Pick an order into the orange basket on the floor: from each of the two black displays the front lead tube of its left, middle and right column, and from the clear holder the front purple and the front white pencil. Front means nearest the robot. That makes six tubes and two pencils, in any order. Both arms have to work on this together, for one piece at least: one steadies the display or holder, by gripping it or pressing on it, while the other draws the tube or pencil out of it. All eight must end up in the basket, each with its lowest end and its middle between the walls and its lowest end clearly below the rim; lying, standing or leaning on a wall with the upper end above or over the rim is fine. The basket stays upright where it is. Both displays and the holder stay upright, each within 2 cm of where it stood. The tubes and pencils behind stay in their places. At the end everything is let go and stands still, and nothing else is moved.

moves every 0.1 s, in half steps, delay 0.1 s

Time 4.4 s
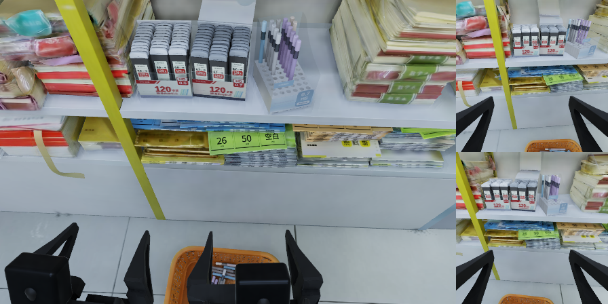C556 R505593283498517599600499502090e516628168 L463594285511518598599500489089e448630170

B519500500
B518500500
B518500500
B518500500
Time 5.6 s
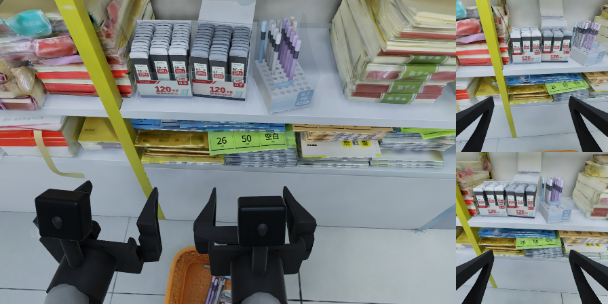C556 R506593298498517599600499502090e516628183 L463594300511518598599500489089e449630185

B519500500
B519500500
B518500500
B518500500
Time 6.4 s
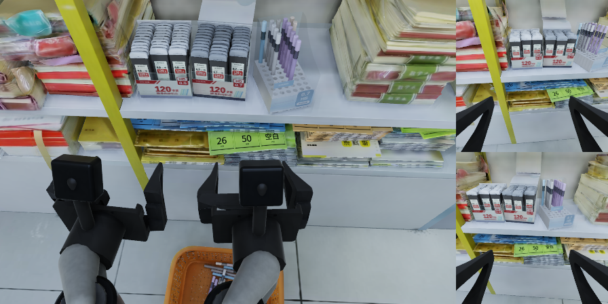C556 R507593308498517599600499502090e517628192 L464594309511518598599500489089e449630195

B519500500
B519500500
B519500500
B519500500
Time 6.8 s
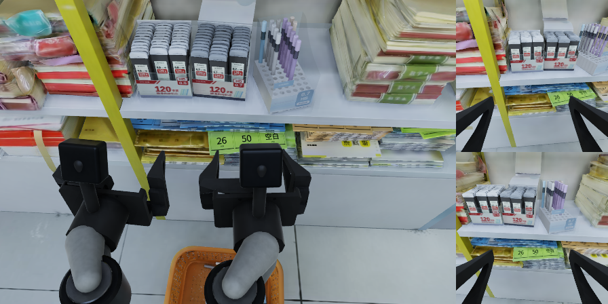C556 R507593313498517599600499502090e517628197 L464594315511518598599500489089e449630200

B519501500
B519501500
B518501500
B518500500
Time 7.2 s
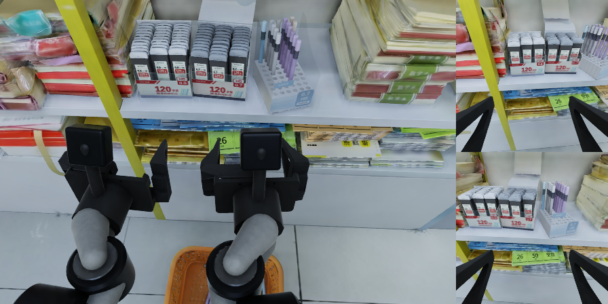C556 R507593318498517599600499502090e517628202 L464594320511518598599500489089e449630205

B518500500
B519500500
B519500500
B519500500
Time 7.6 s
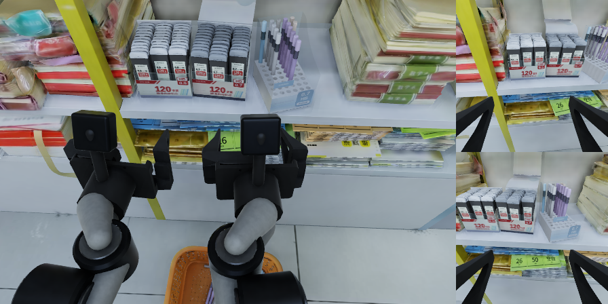C556 R507593323498517599600499502090e517628207 L465594324511518598599500489089e450630210

B519500500
B519500500
B519501500
B519501500
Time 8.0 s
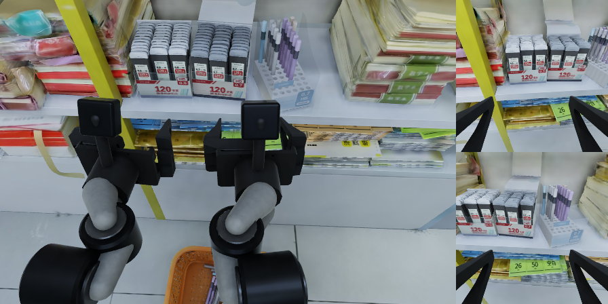C556 R507593328498517599600499502090e518628212 L465594329511518598599500489089e450630215

B519501500
B519500500
B518500500
B518500500
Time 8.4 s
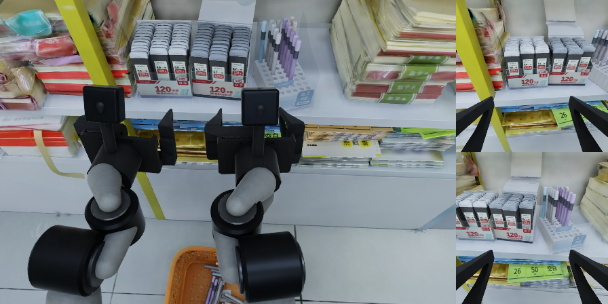C556 R508593333498517599600499502090e518628217 L465594334511518598599500489089e450630220

B513500500
B509500500
hold
hold
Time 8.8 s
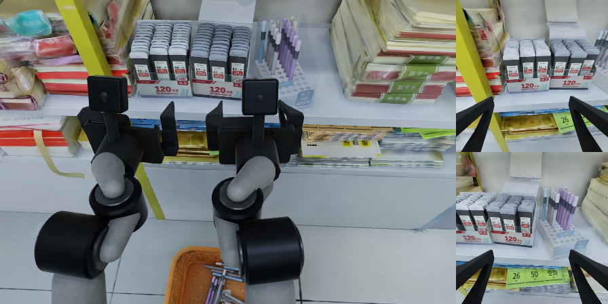C556 R508593336498517599600499502090e518628221 L465594338511518598599500489089e450630223

hold
hold
hold
R487502519502502500460 L493502520502498500460
R476504537504504500460 L486502539504498500460
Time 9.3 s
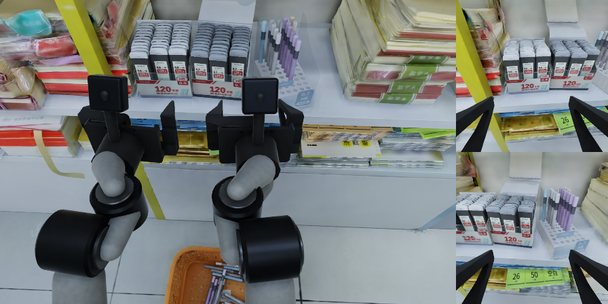C556 R507593337498517599600499502082e517627222 L465594339511517598599500489082e450629224

R467510554506508500471 L481504555504498500471
R467500560510510500492e443472523 L475502561506498500492
R463502560508510500500e439466525 L479500565508498498500
R476498537504506502500 L488498541e513488519
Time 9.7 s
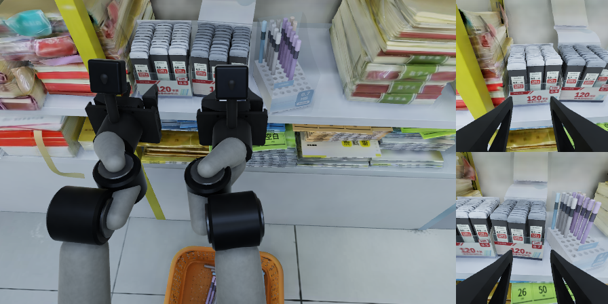C556 R500594348502512599600498498045e511623225 L462594350510514599600500490044e451627229

R486504535502506500500 L494500536
R490502541504508500500 L490500541504498500500
R482500543504506500500 L486502543
R486494535506506500500 L490500535504500500500
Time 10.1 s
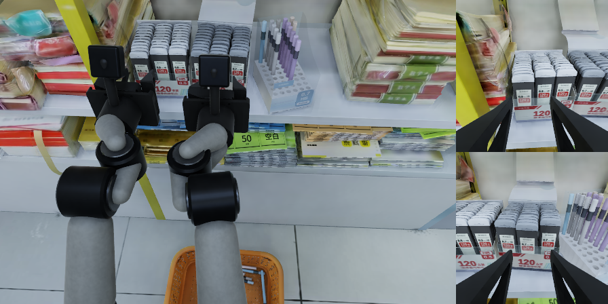C556 R495596355505511599600499495045e505619230 L460595358508511599600499492045e452624233

R493494526504506500500 L491496528
R495498520 L493500522
R501498512 L499500512
R504496510 L498498510
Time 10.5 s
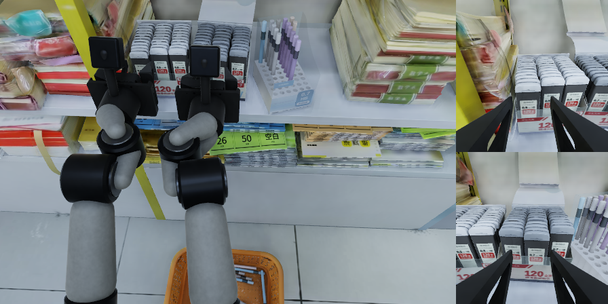C556 R492596360506509599600500494045e503615233 L459595363508510599600500492045e453621237

R505498514 L499500512
R507498516 L499500514
R505496516 L499500514
R505496516 L499500516
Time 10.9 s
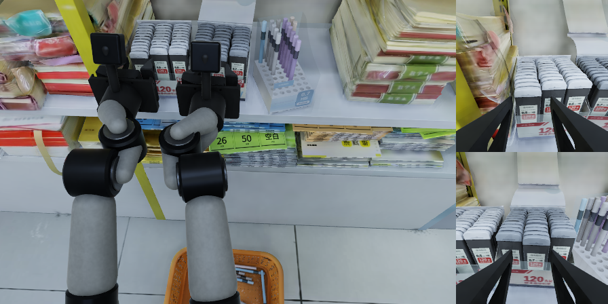C556 R493596363507509599600500493045e503613235 L459595365508510599600500492045e453620238

R503496512 L499500512
R502496506 L498500506
hold
hold
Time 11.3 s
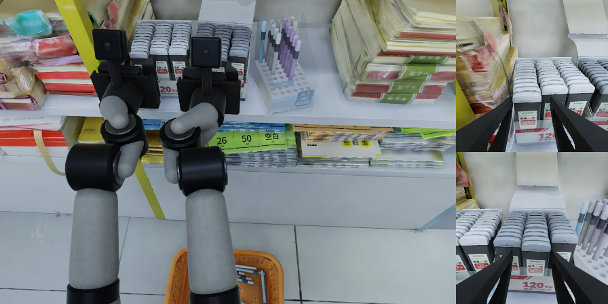C556 R493596365507509599600500493045e503611236 L459595367509510599600499491045e453619239

hold
hold
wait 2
R506500504 L496502502
R508498506 L492504502
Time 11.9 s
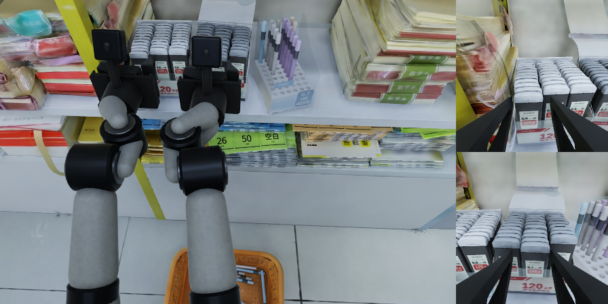C556 R493596365508509599600500492045e503611237 L459595367509510599600499491045e453619239

R506498504 L494502502
hold
R498500500502500500481 L500500500500500500481
R498500500502500500481 L500502500500500500481
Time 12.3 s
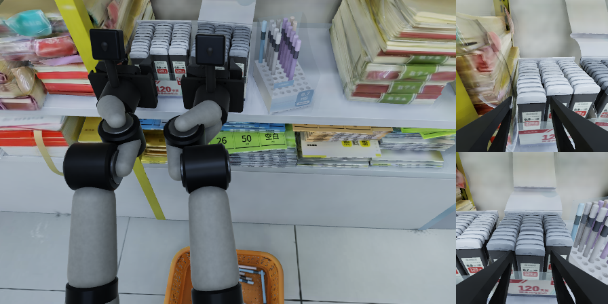C556 R495595366508509599600500492040e503611237 L458595368508510599600499492040e453618239

R498502500500500500491 L500502500500500500491
R500502500500500500495 L500502500500500500495
R500504500500500500495 L500502498500500500495
R500504500500500500495 L500502498500498500495
R500472500500500500505 L502472498500500500505
R500442498 L500440498
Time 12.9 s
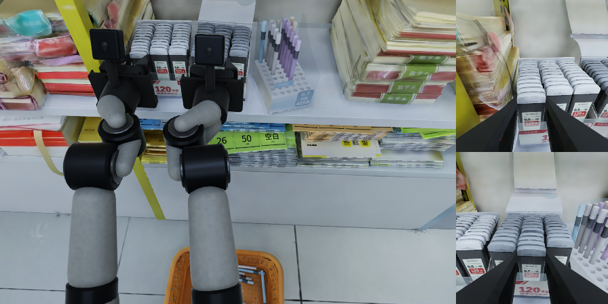C556 R494595366508508599600499492032e503610237 L458595368508510599600499492032e453618240

R498400496 L500400498
R500368496 L498372498
R494402498506498502500 L502412498
R496452498e505486512 L502464498
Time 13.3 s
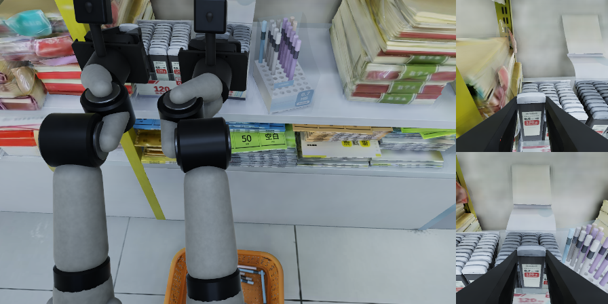C556 R495580365509510599600499491032e502606240 L457578367508510599600500492032e453613245

R500496500e510502504 L502506498
R502504500 L500516500
L500508500
L500506500
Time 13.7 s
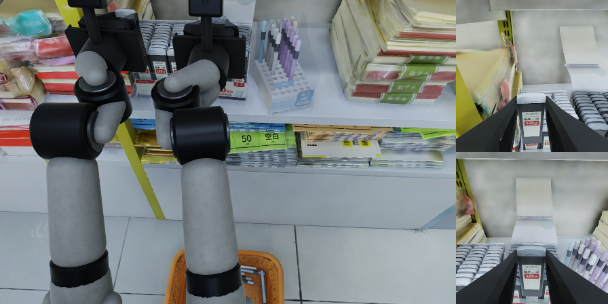C556 R494576365508508599600499492032e502604242 L458574367508508599600500492032e453611246

L500506500
L500504500
hold
hold
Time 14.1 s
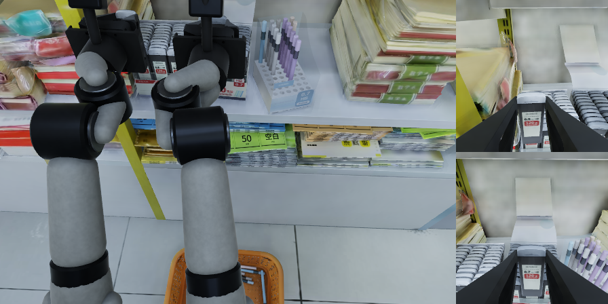C556 R494576365508508599600499492032e502605241 L458575367508509599600500492032e453612246

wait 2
R499496470 L499498470
R497494440 L497494440
R498496456 L498492456
R522520465498496500500 L512510461500502500500
R542532454496490500500 L524522449498506500500
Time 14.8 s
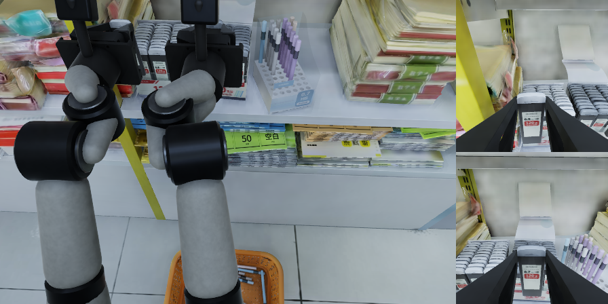C556 R494573357507507600600499493032e504610238 L457575359509509599600499491032e452616242

R545536444496486498500 L527530437496506500500
R518524465496490498500 L510520461
R519526469496490500500e513530471 L513526467498502500500
R524534461496486500500e518538463 L518538461496504502500
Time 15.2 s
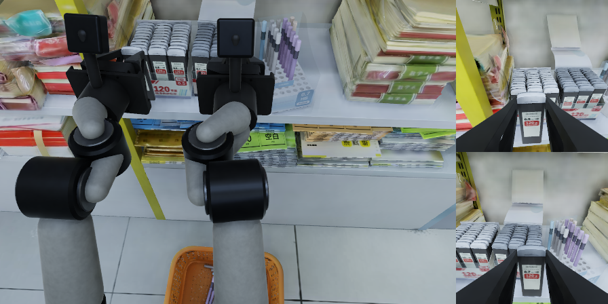C556 R502580349501510599600499499032e510619232 L462580350513512598599499487032e452622235

R540542452496488500500 L524552451494506502500
R523540471494492498500 L509536472
R515546483494496498500 L505540486494500500500
R518556489492494500500 L508550492494502502500
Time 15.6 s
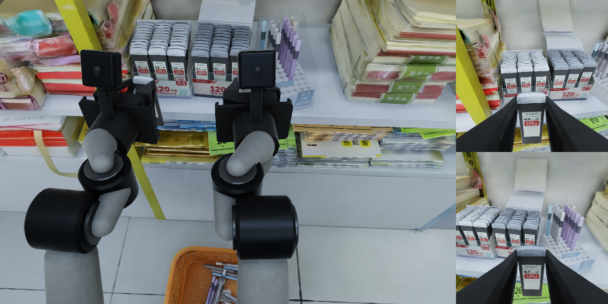C556 R506586342494513599600498506032e514625225 L465588343516516597599499484032e451627229

R525572487490494500500 L512568489492502502500
R518550491494498500500 L506548494
R508544494496498500500 L508544498496500502500
R512554497494496500500 L506550500496500502500
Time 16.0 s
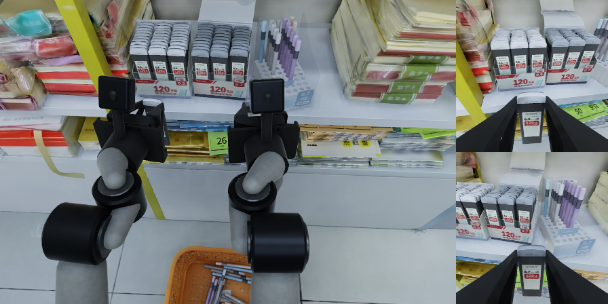C556 R510598340492519598600499508032e517628220 L467600342518521596598499482032e450630224

R514572497492496498500 L508568498492500502500
R512556497492498498500 L502552498494498502500
R504556498492496500500 L504544498496500502500
R510560500492498500500 L506552500494500502500
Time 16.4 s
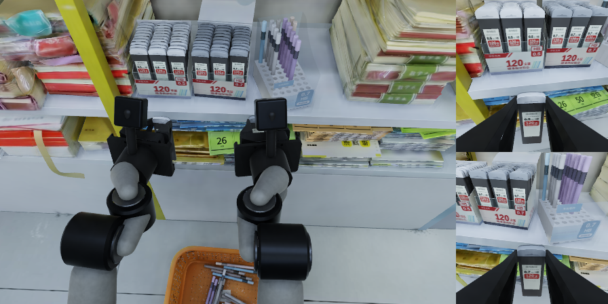C556 R512608339491524597600498509032e518631217 L469611341519526595598498481032e450631220

R514574499490498500500 L510566500492500502500
R506558498492496500500 L506548498
R508552498494496500500 L502544498496500504500
R508560498494496500500 L504554500494500504500
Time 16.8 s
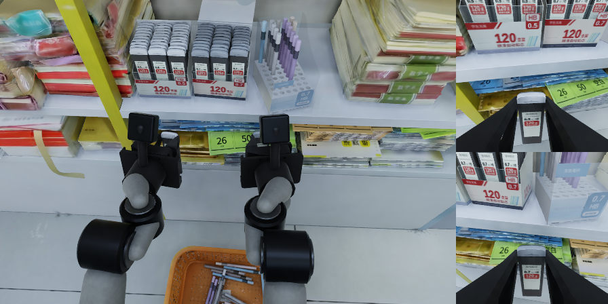C556 R515620339491529595599499510032e519632214 L471623341519531593598498480032e450633218

R514576497490498498500 L508568500492500504500
R506556496492498498500 L504544498
R506552496492496500500e516506491 L504542496494500502500
R506560496492496500500e516506491 L506550496492500504500
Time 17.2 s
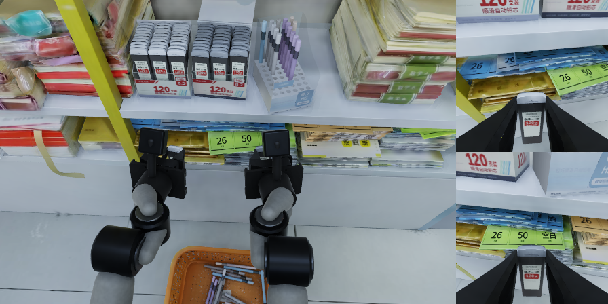C556 R517631339490535593599499511032e520633212 L472634341520537591598498480032e450633216

R516578495488498499500 L508566496490500504500
R508548496492498498500 L504540498
R504548492490498500500 L504542492494498502500
R501562488488498499500 L506550490490500504500
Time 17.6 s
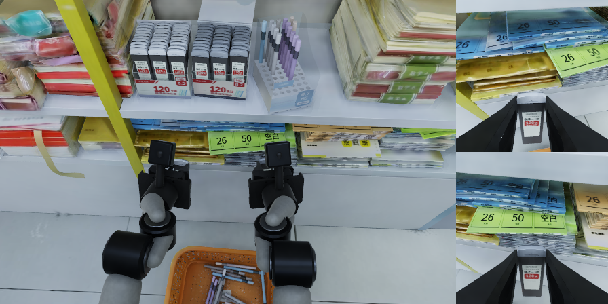C556 R519642338490540591599498512032e523634210 L473645339520543588598498479032e450634215

R505578486484498499500 L507566488486500507500
R503554488490498500500 L504542492492498504500
R501548486488498499500 L506542490490498504500
R497560482484498499500 L507552486486498505500
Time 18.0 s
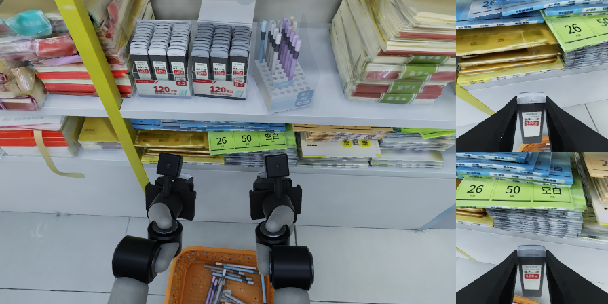C556 R520654336490548587599498512032e523635209 L475657337519551584598498479032e451634214

R499578476480498499500 L509566480482500505500
R501550484488498499500 L504534490492500504500
R499550482486498499500 L505538488490498504500
R495562476482498499500 L507552482484498507500
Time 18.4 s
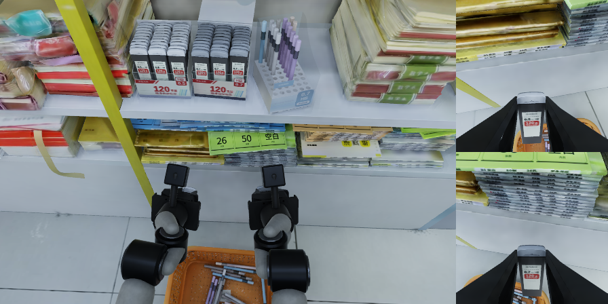C556 R520664333490557582599499513032e524635209 L476667334518559579598498478032e451634214

R497576470478498499500 L509566476478500507500
R499546482486500499500 L505534488488500505500
R501546480484500497500 L505532488490498504500e518500501
R499558474482500497500 L507542484486498507500e522498505
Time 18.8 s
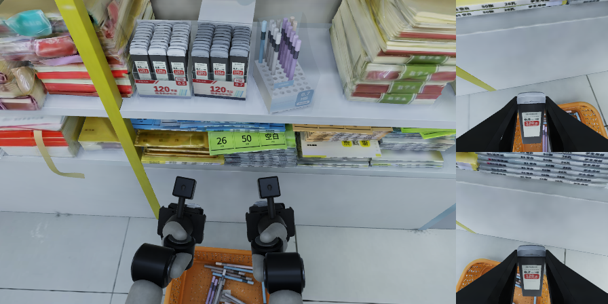C556 R519676328490567574599499513032e524635209 L478679329517569570598499478032e453634214

R497572470478500497500 L511562473480500505500
R499542482486500499500 L505542482486500503500
R501538482486500499500 L505534484488500505500
R501548478482500497500 L509544480484500505500
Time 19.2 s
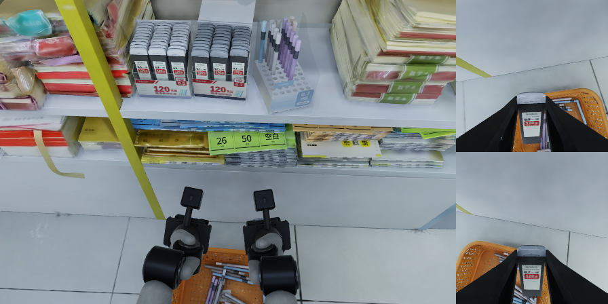C556 R518688323491576564599500514032e523635210 L480689324515577562598498478032e456634215

R498568466478502497500 L509558472480500507500
R499542478486502499500 L501534486488498505500
R499540476486500499500e504496510 L499528488488498505500
R501550470480500497500 L501538482484498507500
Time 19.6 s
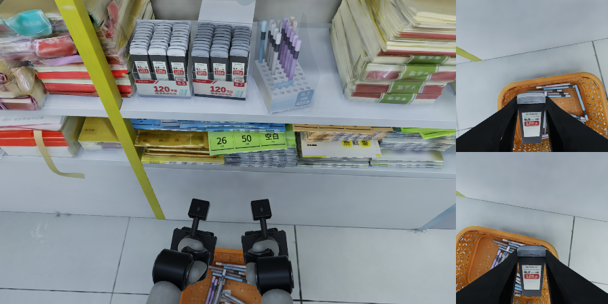C556 R518698317493584554599500514032e523634212 L482700318514585551597497478032e458633217

R500564462476500495500 L507554470480500509500
R503540476486502497500 L501532484488500507500
R497534478486500499500 L501530484486498507500e523490515
R497546472482500499500 L501536482484498507500e527486523
